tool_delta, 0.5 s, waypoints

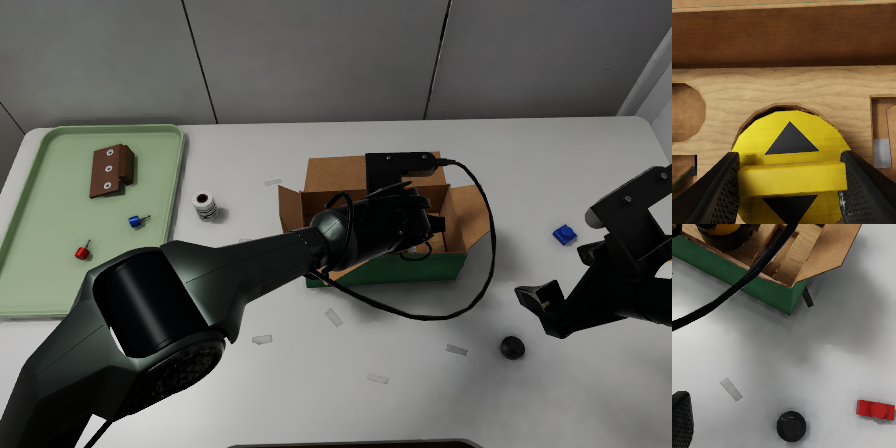R 242 479 233, -30 81 50, 85 -1 53, 88. L 63 617 379, -1 87 49, 100 -1 3, 40. Camera 698, 0 85 53, 100 0 0

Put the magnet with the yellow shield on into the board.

R500500500500500500499 L499500508500500500488
